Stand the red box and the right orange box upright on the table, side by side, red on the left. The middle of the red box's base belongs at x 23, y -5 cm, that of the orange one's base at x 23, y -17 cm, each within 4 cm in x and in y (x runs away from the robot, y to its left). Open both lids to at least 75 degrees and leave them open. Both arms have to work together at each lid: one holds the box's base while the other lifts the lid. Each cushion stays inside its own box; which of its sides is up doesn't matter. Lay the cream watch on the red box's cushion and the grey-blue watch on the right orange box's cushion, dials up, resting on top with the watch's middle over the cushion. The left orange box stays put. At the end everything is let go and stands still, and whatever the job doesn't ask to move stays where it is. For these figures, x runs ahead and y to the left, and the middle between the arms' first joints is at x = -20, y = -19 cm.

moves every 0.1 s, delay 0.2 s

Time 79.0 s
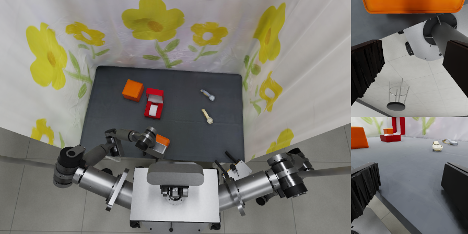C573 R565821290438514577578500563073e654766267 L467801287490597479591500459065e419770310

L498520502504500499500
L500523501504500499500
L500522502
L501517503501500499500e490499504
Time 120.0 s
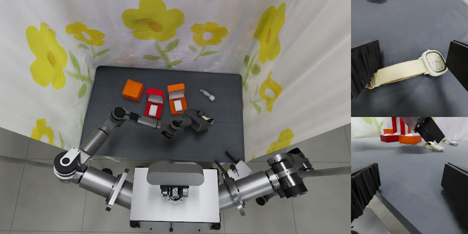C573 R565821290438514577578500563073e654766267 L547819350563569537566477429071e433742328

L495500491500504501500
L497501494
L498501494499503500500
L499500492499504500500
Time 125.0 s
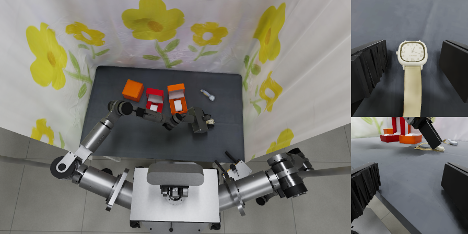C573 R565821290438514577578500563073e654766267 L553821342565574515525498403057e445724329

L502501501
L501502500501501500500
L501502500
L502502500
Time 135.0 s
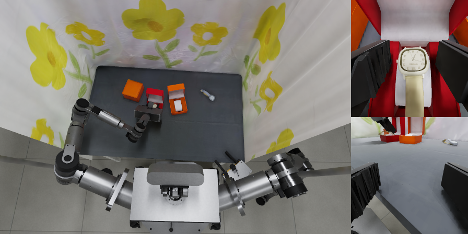C573 R565821290438514577578500563073e654766267 L467812366513575565598500481058e391739337

L500483495
L505477493e502502499
L509472491e507504499
L524478489501506498500
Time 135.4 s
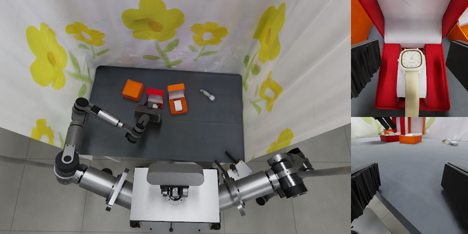C573 R565821290438514577578500563073e654766267 L467806365512574566598501481072e392738337

L538484488503511497500
L543489487503512497500
L547492487503513496500e521509497
L549494491504513496500e520511495
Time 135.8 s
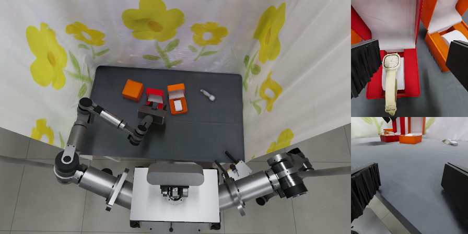C573 R565821290438514577578500563073e654766267 L478798359521573565596498471072e397738337

L549496495503512497500
L550499501503511496500
L549501506503509495500
L546505512503507495500
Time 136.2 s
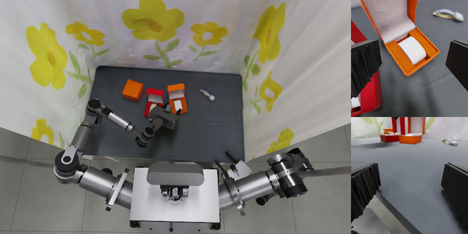C573 R565821290438514577578500563073e654766267 L500796356538568563588495453072e406740336

L546507515503506495500e520508494
L543508519503505495500e519508493
L542509523503505495500
L538511523502505496500
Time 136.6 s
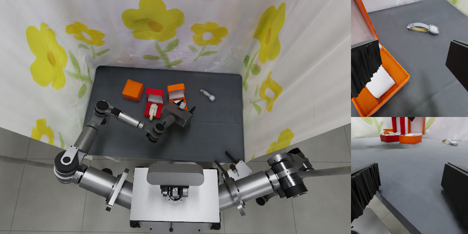C573 R565821290438514577578500563073e654766267 L521798361550561561582490443072e415741335

L534512525502504496500
L528512526502502497500
L523513527
L523514528501501499500
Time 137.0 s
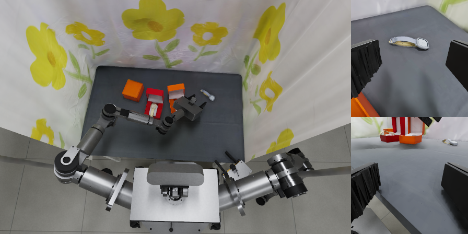C573 R565821290438514577578500563073e654766267 L537803371558556559577487437072e424743331

L521514529501501498500
L517514528
L517514524501500499500
L513510522
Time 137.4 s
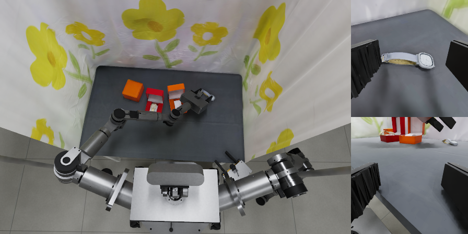C573 R565821290438514577578500563073e654766267 L547809383560554559575486436072e434745325

L512508514
L508504510
L505502505
L502502502
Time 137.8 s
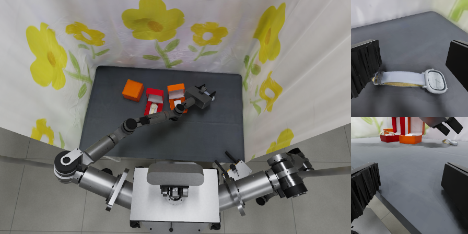C573 R565821290438514577578500563073e654766267 L553812392561553559575485436072e447747315

hold
hold
hold
hold
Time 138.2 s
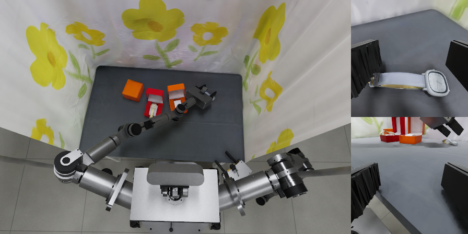C573 R565821290438514577578500563073e654766267 L553814392561553559575486436072e451747311

L501503500500501499500
L501507500
L500508501502502501500
L500504501
L499504502502501502500
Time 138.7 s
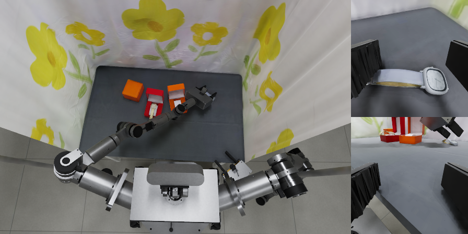C573 R565821290438514577578500563073e654766267 L554816391562553558574483435072e453748309

L501505501
L500505501
L500504502503501502500
L500503500
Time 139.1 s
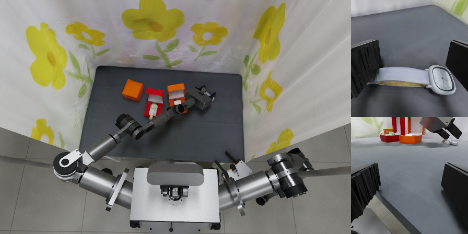C573 R565821290438514577578500563073e654766267 L553818392562553558574484435072e454749308

L499502499
L498502498
L497501498499500501500
L497502497
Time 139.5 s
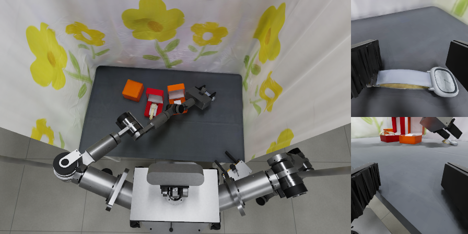C573 R565821290438514577578500563073e654766267 L553818392562552559574485434072e454750308

L498500497
L498500497497499499500
L498501497
L498500498
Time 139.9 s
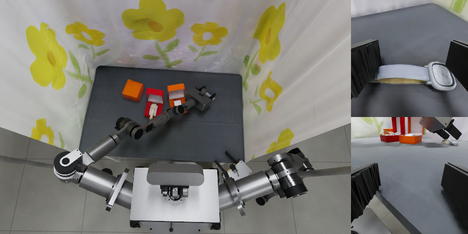C573 R565821290438514577578500563073e654766267 L553818391562553558574486434072e453749309

L498501498
L499501498
L499501497498500500500e495491512
L499501497e495489513
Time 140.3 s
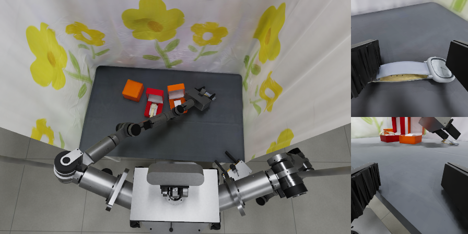C573 R564821290438514577578500563073e654766267 L552818390562553558574485434072e450748312

L498499500
L498500499
hold
hold
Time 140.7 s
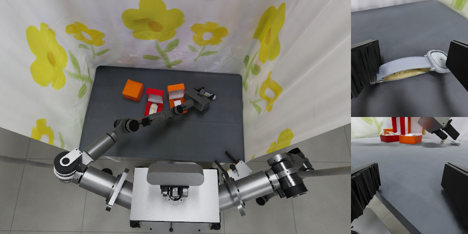C573 R564821290438514577578500563073e654766267 L551819389562554557574485435072e448746315

hold
hold
hold
L498501496499499501500
L496501492
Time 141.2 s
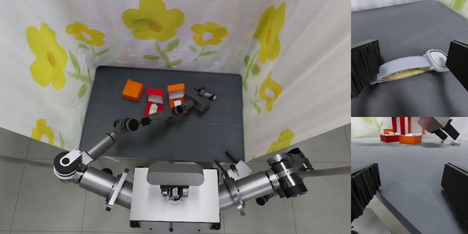C573 R564821290438514577578500563073e654766267 L551819389562554557574485435072e448745316

L498499496
L499500495
L499500492499500501500
L499500493
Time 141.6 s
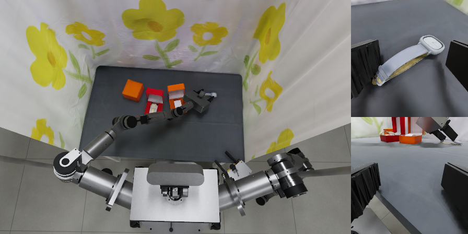C573 R564821290438514577578500563073e654766267 L550820386561556557575485435072e446743319

L499500494499501501500
L500501494499502501500
L500499495
L500500495501502501500
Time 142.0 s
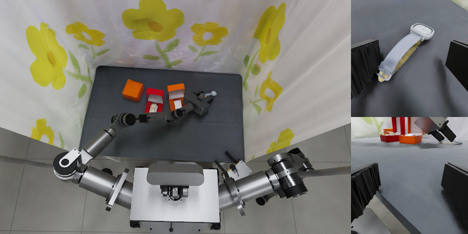C573 R564821290438514577578500563073e654766267 L550821383560558555574484435072e445741321

L501500495
L500500496500502501500
L500500497
L500499498500501501500
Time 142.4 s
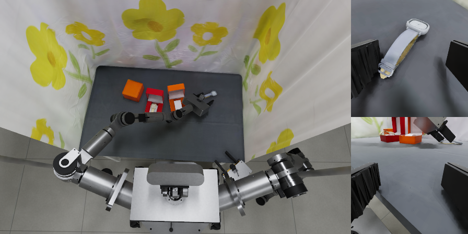C573 R564821290438514577578500563073e654766267 L550821380561558554573485433072e444740322

L500500498
L501500498
L501500498500501500500
L501499498
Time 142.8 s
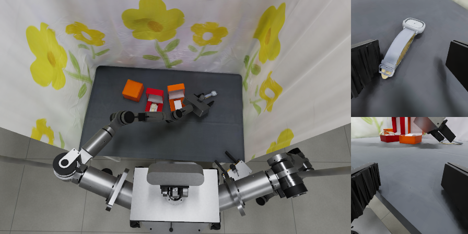C573 R564821290438514577578500563073e654766267 L550820379561559553572486432072e444739323

L500500497500501501500
L500500497
L501500498501502500500
L500500498
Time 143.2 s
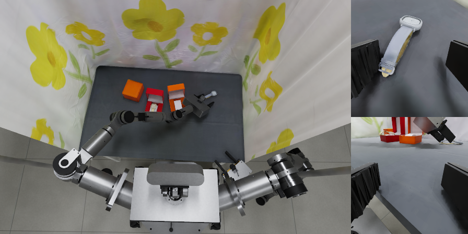C573 R564821290438514577578500563073e654766267 L550821378562559552571486431072e444739323

L500500499
L500500499
L500500497500501501500e502495502
L501500497e502495502
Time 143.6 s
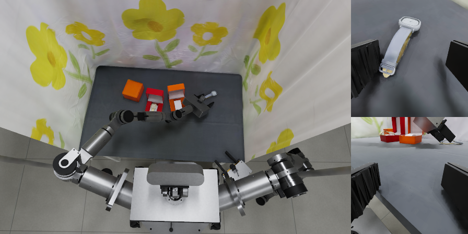C573 R564821290438514577578500563073e654766267 L550820378562559551570487430072e443739324

L501499498501502501500
hold
hold
hold
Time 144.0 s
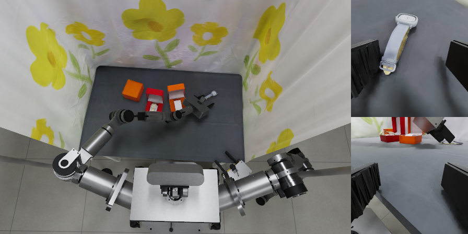C573 R564821290438514577578500563073e654766267 L550821376563560550569487429072e443738324

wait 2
L501500504502502500500
L501500508503504501500
L501500508503503501500
L501499508504503501500
L500500504502502501500
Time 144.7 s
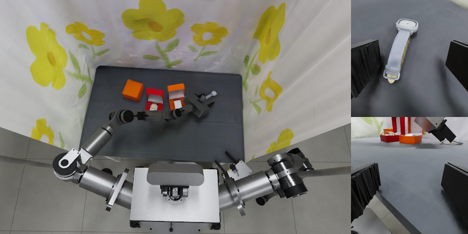C573 R564821290438514577578500563073e654766267 L551820379564558550567490426072e443739324

L501501503501501501495
L502500505502502501495
L502501505502502501493
L502501504502502500493
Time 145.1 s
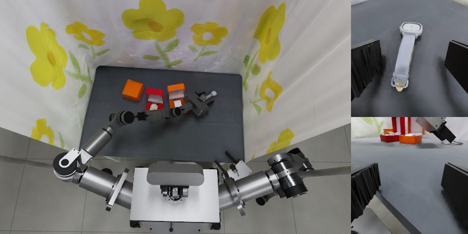C573 R564821290438514577578500563073e654766267 L551820381565557550564494424069e443740323

L502501503502502500493
L501502503501501501493
L501501503501501501493
L501500503501501500493
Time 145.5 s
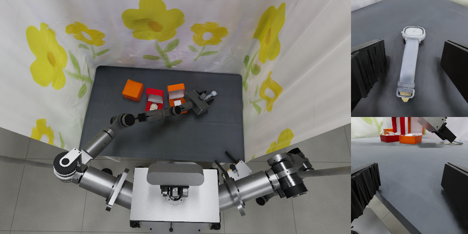C573 R564821290438514577578500563073e654766267 L552820383566557550562497422059e444743321

L501501503501501500500
L501501502
L501500502
L501501502501501500495
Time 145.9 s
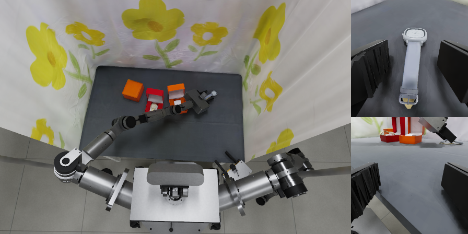C573 R564821290438514577578500563073e654766267 L553820384566556549561498421053e445745318

L501501502501501500495
L501503500500500500493
L501502501500500501493
L501501501500500500493
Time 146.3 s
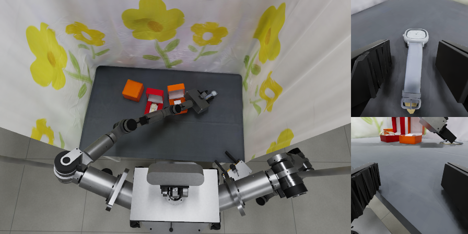C573 R564821290438514577578500563073e654766267 L553821385567556549560499420047e446748315

L501501501501501500493
L501502501500500500494
L501502502
L502501501
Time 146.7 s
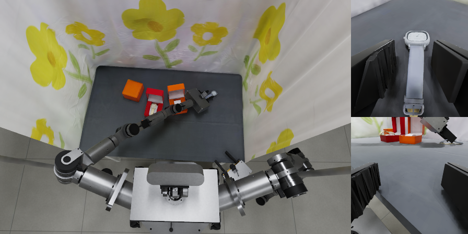C573 R564821290438514577578500563073e654766267 L554821386567556549559500419038e448750311

L501501501
hold
hold
hold
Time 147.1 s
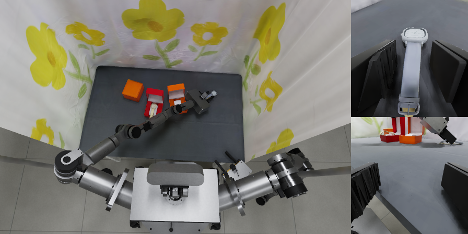C573 R564821290438514577578500563073e654766267 L554822385567556549560499420036e450751309

hold
hold
hold
hold
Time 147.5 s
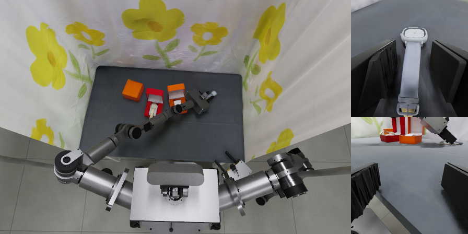C573 R564821290438514577578500563073e654766267 L554822385567556549560499420036e450751309

hold
hold
hold
hold
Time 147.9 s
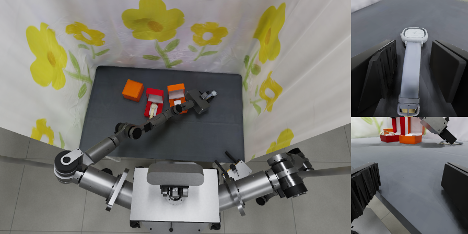C573 R564821290438514577578500563073e654766267 L554822385567556549559500420036e451751309

L500500500500501500495
L500500500500501500495
L500501501500500500491
L500500501500500500495
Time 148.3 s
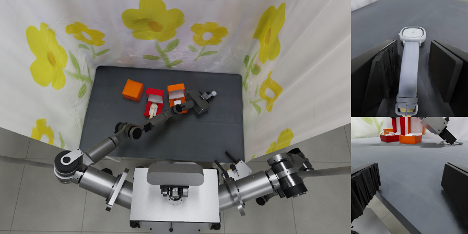C573 R564821290438514577578500563073e654766267 L554822385567556548559500419033e451751308

L500500500500500500491
L500500500500500500495
L500500500500500500491
L500500500500500500495
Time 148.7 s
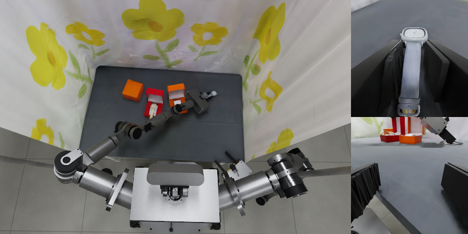C573 R564821290438514577578500563073e654766267 L554822385567556549559500419021e451751309

L500500500500500500492
L500500500500500500495
L500500500500500500493
L500500500500500500495
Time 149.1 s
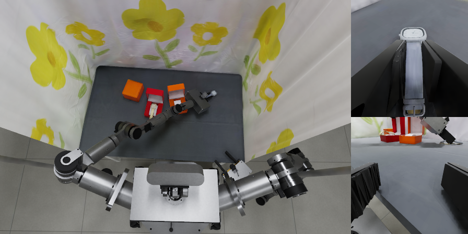C573 R564821290438514577578500563073e654766267 L554822385567556549559500419015e451751309

L500500500500500500495
L500500500500500500505
hold
hold
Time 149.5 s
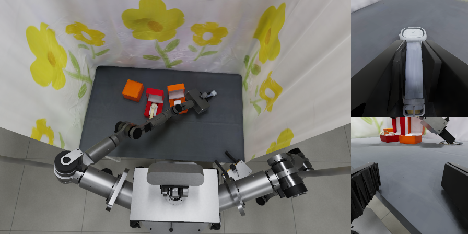C573 R564821290438514577578500563073e654766267 L554822385567556549559500419015e451751308

hold
L499495499
L498490498
L494488498
L496489489e489528482
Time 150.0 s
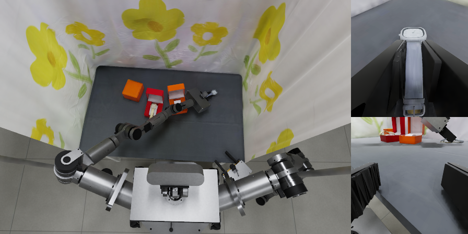C573 R564821290438514577578500563073e654766267 L554820386567556549559499419015e450753307

L494489493
L493491493
L494490493
L496493496
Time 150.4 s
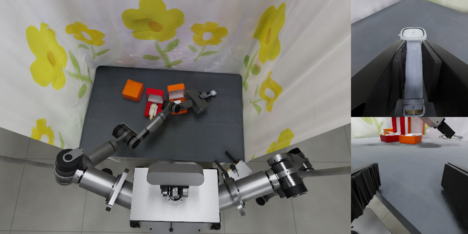C573 R564821290438514577578500563073e654766267 L552815383567556548559499419015e447763300

L498498499
hold
hold
hold
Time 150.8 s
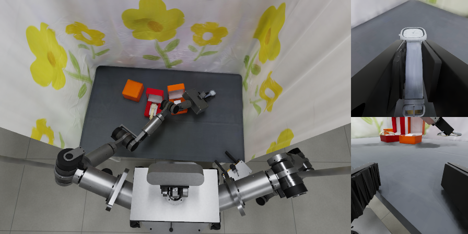C573 R564821290438514577578500563073e654766267 L551813381567556549559500419015e446765298

L501500500e501499501
L504500501e502496504
L508501502500502500500e505491509
L512501503499503501500e507486513
L513500504498502501500e509481516
L514497505499502500500e510478517
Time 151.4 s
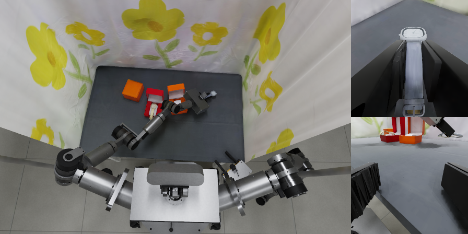C573 R564821290438514577578500563073e654766267 L553814381568557547557500418015e447763300

L513498505499502501500e511475517
L510499505499502502500e512471518
L508498505499501502500e512468517
L506496504498500502500e511467516
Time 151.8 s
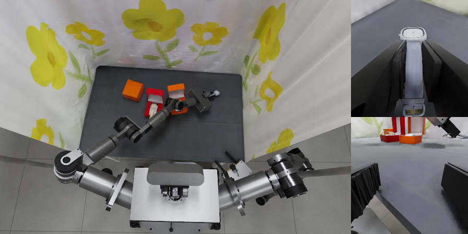C573 R564821290438514577578500563073e654766267 L558815383568559544555499416015e451753307

L502497502498500504500e511467513
L499494503499500504500e511468510
L497494503500499503500e511467508
L494495503500499504500e510470505
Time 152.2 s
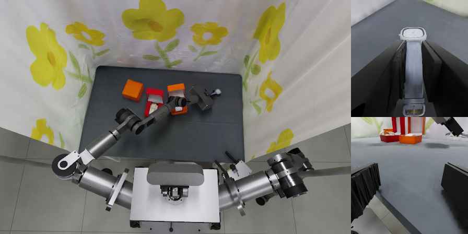C573 R564821290438514577578500563073e654766267 L559813385566562542555499416015e456739313

L493495501499499504500e508475503
L493495502501499503500e505478503
L495497500500499502500e503484502
L497498499e502490501
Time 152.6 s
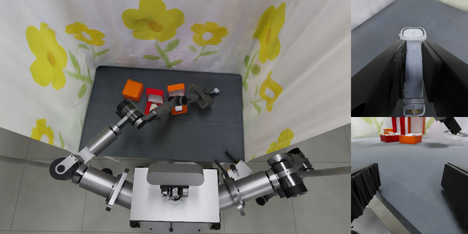C573 R564821290438514577578500563073e654766267 L556812386561566544556503417015e459728316

L499498500e501495501
hold
hold
hold
